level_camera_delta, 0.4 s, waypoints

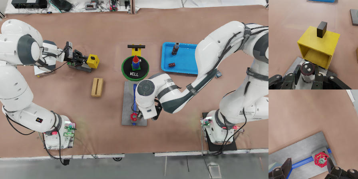R 36 948 238, -1 100 -1, -42 -1 -91, 72. L -380 1060 652, 76 64 15, 19 0 -98, 29. Camera 1120, -2 93 37, 100 2 0

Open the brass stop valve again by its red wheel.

R505499496503501499501 L500503500500500501471
